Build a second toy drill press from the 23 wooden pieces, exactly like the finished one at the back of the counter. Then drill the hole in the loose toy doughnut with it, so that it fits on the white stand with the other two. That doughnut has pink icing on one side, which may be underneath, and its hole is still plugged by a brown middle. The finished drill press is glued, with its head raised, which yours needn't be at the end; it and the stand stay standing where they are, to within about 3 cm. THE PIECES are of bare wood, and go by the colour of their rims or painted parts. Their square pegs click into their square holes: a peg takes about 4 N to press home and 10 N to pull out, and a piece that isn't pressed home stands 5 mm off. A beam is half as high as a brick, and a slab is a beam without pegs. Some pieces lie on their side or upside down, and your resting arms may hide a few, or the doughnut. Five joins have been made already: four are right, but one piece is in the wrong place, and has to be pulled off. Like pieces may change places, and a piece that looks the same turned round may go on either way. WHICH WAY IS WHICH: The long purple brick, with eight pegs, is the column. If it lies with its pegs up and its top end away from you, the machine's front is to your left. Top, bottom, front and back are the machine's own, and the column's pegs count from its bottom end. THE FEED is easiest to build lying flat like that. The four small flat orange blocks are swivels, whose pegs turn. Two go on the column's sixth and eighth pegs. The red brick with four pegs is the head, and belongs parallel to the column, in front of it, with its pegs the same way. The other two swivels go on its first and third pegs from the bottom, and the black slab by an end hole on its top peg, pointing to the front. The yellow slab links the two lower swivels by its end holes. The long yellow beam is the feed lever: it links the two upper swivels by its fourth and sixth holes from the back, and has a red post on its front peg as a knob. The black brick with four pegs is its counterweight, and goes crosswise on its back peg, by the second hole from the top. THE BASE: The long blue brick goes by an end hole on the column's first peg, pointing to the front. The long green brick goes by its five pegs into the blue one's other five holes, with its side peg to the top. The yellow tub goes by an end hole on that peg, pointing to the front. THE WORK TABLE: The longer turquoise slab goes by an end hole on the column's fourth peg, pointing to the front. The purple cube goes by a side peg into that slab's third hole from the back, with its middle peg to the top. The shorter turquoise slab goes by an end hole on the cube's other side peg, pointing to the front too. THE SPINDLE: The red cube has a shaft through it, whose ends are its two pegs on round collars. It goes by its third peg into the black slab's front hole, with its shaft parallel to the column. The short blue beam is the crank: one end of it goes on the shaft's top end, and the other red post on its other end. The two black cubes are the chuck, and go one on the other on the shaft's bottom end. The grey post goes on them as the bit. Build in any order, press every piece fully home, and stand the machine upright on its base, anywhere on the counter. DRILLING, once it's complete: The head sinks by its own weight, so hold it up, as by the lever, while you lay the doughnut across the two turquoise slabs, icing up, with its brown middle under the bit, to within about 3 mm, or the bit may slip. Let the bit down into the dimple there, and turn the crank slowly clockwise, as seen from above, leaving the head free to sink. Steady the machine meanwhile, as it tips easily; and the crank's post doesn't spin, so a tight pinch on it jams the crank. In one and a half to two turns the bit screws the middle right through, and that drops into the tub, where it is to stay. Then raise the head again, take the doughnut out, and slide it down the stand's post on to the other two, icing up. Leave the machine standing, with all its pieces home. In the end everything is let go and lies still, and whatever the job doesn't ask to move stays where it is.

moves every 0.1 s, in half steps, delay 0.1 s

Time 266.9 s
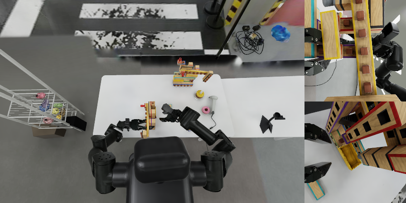C569 R516808334452584525549502587048e600740261 L500799315600500504504501400031e418744261

R526516500496536499500
R527516499496536499500
R527518501497538497500
R526518500496538499500
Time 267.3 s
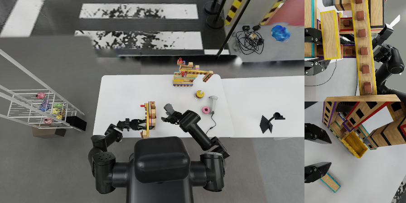C569 R522811335462586535571502571048e592747252 L500799315600500504504501400031e418744261

R526518500496538499500
R529518503497538497500
R526520500496538499500
R526520500496538499500
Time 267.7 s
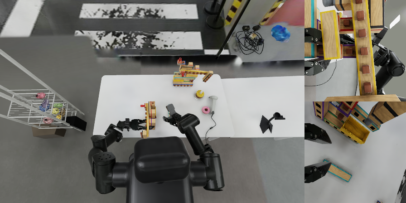C569 R527814336474587543587502549048e579753244 L500799315600500504504501400031e418744261

R526522500494538498500e444510477
R526524500494538498500e450506482
R527524504496538499500
R520526504496536499500
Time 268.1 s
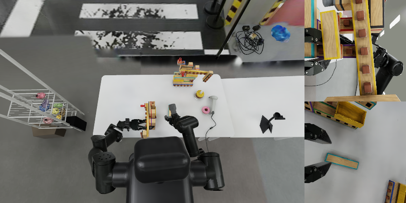C569 R533818337489588546597500523048e567755240 L500799315600500504504501400031e418744261

R515528504496534499500
R507526503496530499500
R509524505497524497500
R505518507498512499500
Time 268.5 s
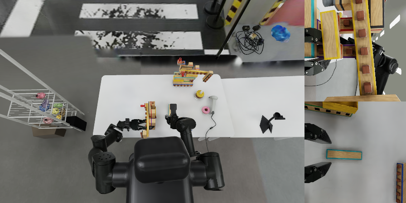C569 R536823339501589545600500500048e561755239 L500799315600500504504501400031e418744261

R499516504
R498514506e531498512
R501514506e540498514
R507514503
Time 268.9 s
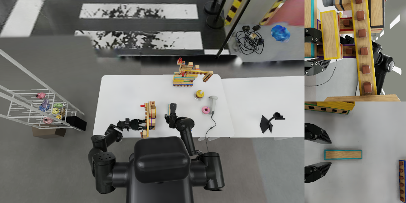C569 R535826340502589545600500496048e563755240 L500799315600500504504501400031e418744261

R502506501
R497502500
hold
hold
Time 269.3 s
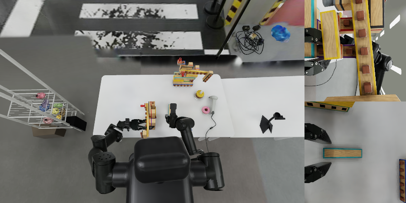C569 R536827340502589545600499496048e566755242 L500799315600500504504501400031e418744261

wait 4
R502510504
R502518510
R504524511
R503524513e536494519
R504518508e542494518
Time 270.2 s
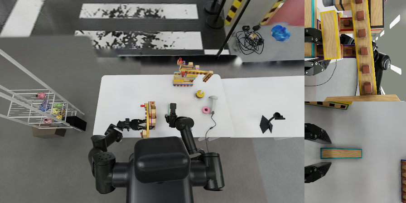C569 R535830342502589545600500496048e567755243 L500799315600500504504501400031e418744261

R506512505
R499506502502500501460
R500502500502500501460
R503502497500500500460
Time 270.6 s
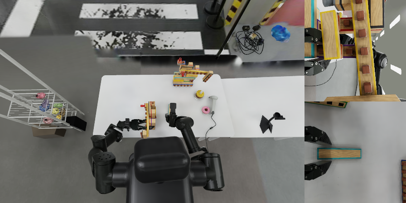C569 R536832344502589545600500496035e571754246 L500799315600500504504501400031e418744261

R501502498498500499470
R501502498498500499470
R503502497500500500470
R500484497500500503490
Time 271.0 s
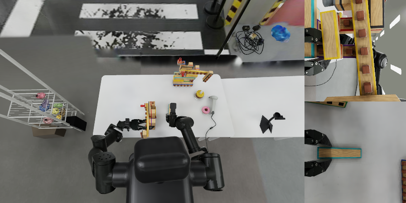C569 R536832344502589545600500496030e572754246 L500799315600500504504501400031e418744261

R500466497499500507490
R494464501501500521490e544494497
R491472498502500530490e560490492
R495480493500500531490
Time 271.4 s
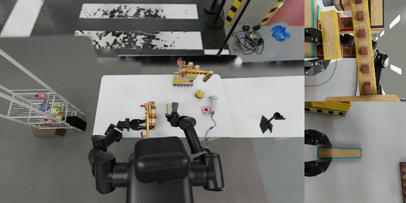C569 R534827343491589545599511497030e576754245 L500799315600500504504501400031e418744261

R486480491501498534490
R492480494501500534490
R492480494501502534490
R489480494501500534490
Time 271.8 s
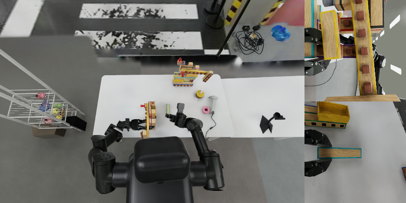C569 R530823341468584544593536498030e584752241 L500799315600500504504501400031e418744261

R491482492501500534490e534488487
R492484494499500533490
R493486489499500530490
R489482491499500533490
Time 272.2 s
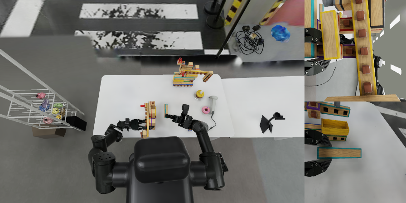C569 R527819339448573544581559499030e590750238 L500799315600500504504501400031e418744261

R489484491501500534490
R491486492499502533490
R489486491498500534490
R488484493499500533490
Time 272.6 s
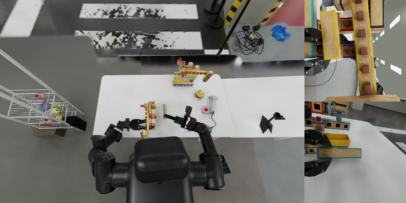C569 R523815336430557543563578499030e592749237 L500799315600500504504501400031e418744261

R489486494499500533490
R484484495499500536490
R487488494499500533490
R484486495499500533490
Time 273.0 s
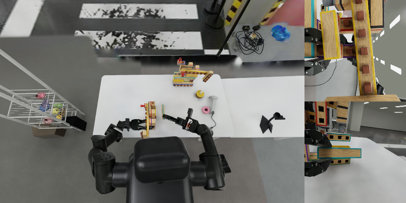C569 R520811334418538543541591499030e592749238 L500799315600500504504501400031e418744261

R481486495499500533490
R477490497499500533490
R474492497501498534490
R476494498500498531490
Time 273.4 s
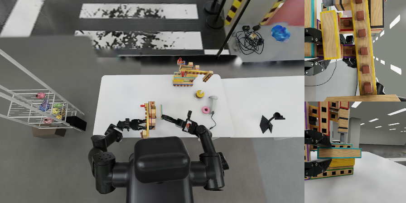C569 R516808333411516542517599500030e590750242 L500799315600500504504501400031e418744261

R477498502498500524490
R480500502499500517490
R482500503500500510490
R483500505
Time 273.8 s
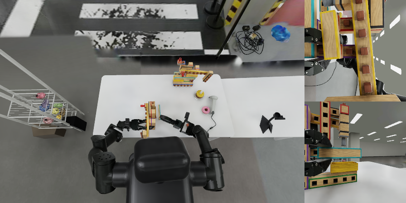C569 R512807332409501542501600499030e586750248 L500799315600500504504501400031e418744261

R485498503
R483498502
R486498501
R492496501
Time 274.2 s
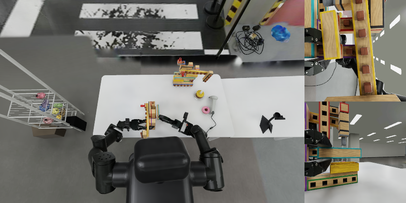C569 R509807332409500542500600499031e584751249 L500799315600500504504501400031e418744261

hold
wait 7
R499498502503502500490
R497498500
R497500497
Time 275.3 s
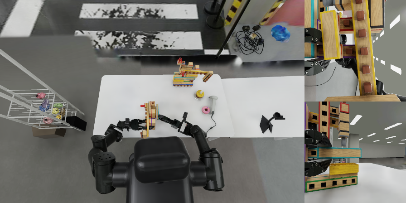C569 R508807333409500542500600500031e584751248 L500799315600500504504501400031e418744261

R497500500
hold
R497500500
R497500500
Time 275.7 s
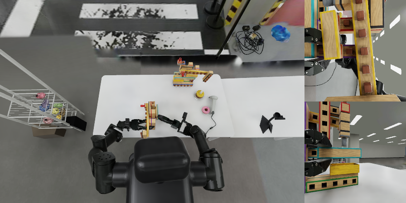C569 R507807332410500543500600500031e583751248 L500799315600500504504501400031e418744261

R497500500
R497500500
R497500500
R497500500e509496505
R494500501e509496505
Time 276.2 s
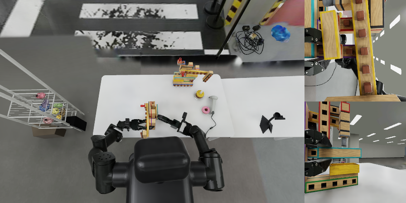C569 R507807333410500543500600500031e583751248 L500799315600500504504501400031e418744261

R494502498
hold
hold
hold
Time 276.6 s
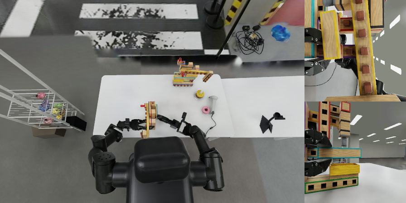C569 R506807333410500543500600501031e584751248 L500799315600500504504501400031e418744261

hold
hold
hold
hold
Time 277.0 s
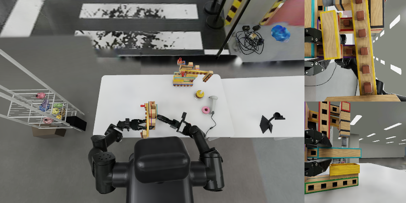C569 R506807333410500543500600500031e584751248 L500799315600500504504501400031e418744261

hold
R494500501498498499490
R489500501500496500490
R486498499500494500490
R483498499
R484498497499496502490
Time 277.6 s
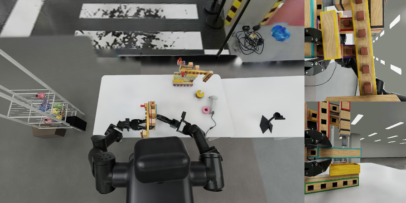C569 R505807333409500541500600500031e584751250 L500799315600500504504501400031e418744261

R485498496
R487498497
R488498496502496501490
R488498496
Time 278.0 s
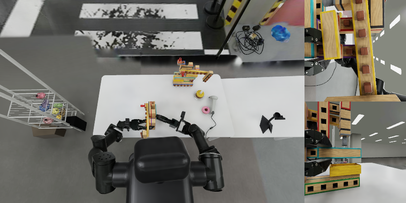C569 R504807333408500540500600500031e583751251 L500799315600500504504501400031e418744261

R488498496
R488498496
R488498496
R488498496
R488498496
R488498496
R489498494
R495500496500502500490
R501500498500504500490
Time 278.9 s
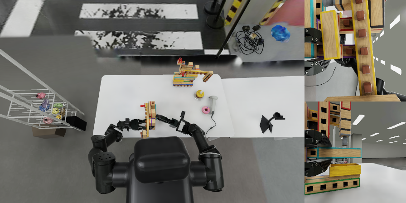C569 R504807333408500539500600500031e583750251 L500799315600500504504501400031e418744261

R501500498
R506500499500504500490
R508500499498506499490
R506502499
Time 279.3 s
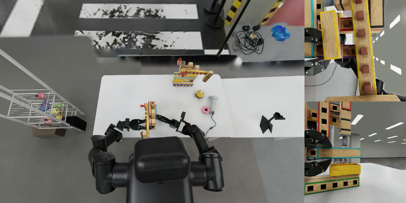C569 R504807333409500542500600500031e583751249 L500799315600500504504501400031e418744261

hold
hold
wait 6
R500500500500498500490
R500500500500498500514
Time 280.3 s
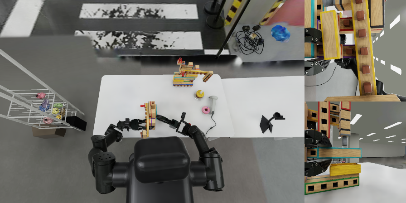C569 R505807333410501543500600500031e584751248 L500799315600500504504501400031e418744261

R500500500500498500513
R500500500500500500511
R497498500500500500505
R497498500
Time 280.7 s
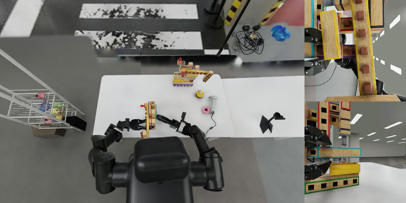C569 R505807333409501542501600500041e584751248 L500799315600500504504501400031e418744261

hold
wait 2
R519500490501500498500
R540500479502498494500
R552508468504498480500
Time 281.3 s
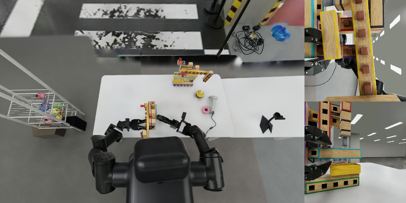C569 R507807331409501542502600500042e586751247 L500799315600500504504501400031e418744261

R550512464505496468500
R542512454507496467507
R539514452507496467507
R542514454507494467505
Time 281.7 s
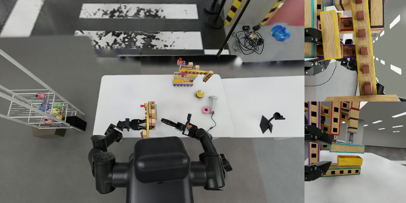C569 R516810324410520540523597504045e596747236 L500799315600500504504501400031e418744261

R552514465505494465500
R557510474506496464500
R557508477508496465500
R560506480507494467500
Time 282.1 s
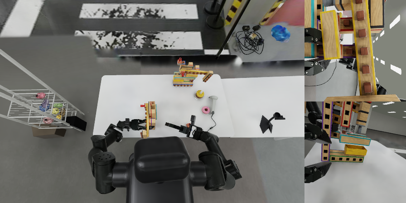C569 R527813317417541538547588509048e604742228 L500799315600500504504501400031e418744261

R562506484507494467500
R563506486508496465500
R559506484506496464500
R561506485505494465500
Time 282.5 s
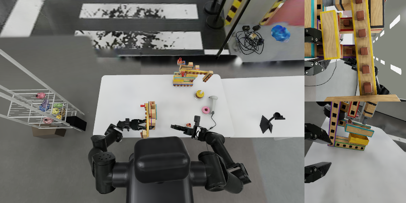C569 R540815314428559538567573514048e612735223 L500799315600500504504501400031e418744261

R563504486507494467500
R564506488508496465500
R561504488506496464500
R560504490505494465500
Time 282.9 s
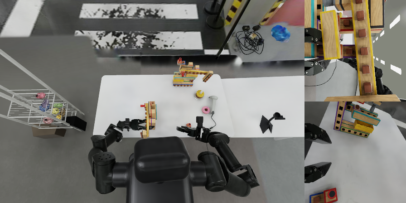C569 R553816312444574538583553520048e618729220 L500799315600500504504501400031e418744261

R560504490507494467500
R561508488505494465500
R560508487505494465500
R558508493507496467500
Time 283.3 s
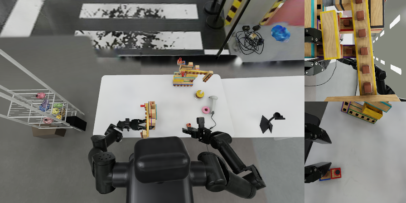C569 R566818310463584540592529525048e621724219 L500799315600500504504501400031e418744261

R550510492506496471500
R536508493504496480500
R524514499501496483500
R517520501501498483500
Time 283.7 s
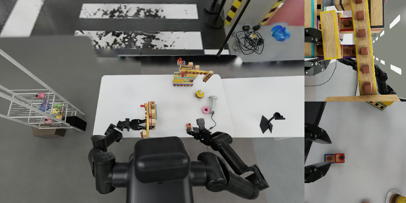C569 R576820309478588542596510528048e623721218 L500799315600500504504501400031e418744261

R513516506503498487500
R510514503503498490500
R507510503501500493500
R499510504
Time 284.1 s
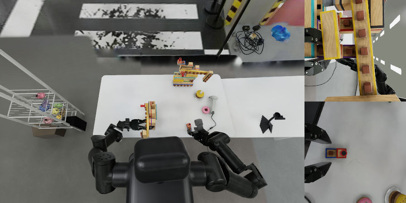C569 R579823309486589543596501529048e622723220 L500799315600500504504501400031e418744261

R499510507
R499514507
R498514506
R499508504
